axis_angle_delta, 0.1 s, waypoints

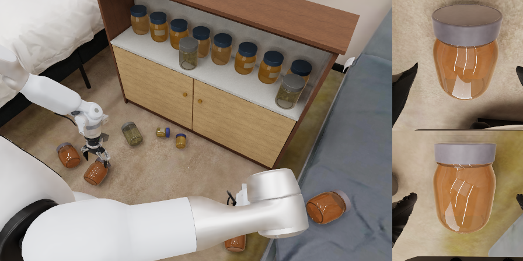R 384 -421 93, 1 0 -100, 43 -90 0, 101. L 313 269 85, -27 -4 -96, 15 -99 0, 100. Camera 6 -415 1171, 53 29 -80, 51 -86 3

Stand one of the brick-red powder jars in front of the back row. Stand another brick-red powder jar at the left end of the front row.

right position: -0.7 -0.2 -1.8; rotation: -0.47 0.71 0.52 0.4; gripper: 10.1
left position: -0.8 -0.1 -1.4; rotation: -0.25 -0.02 -0.97 1.0; gripper: 10.1
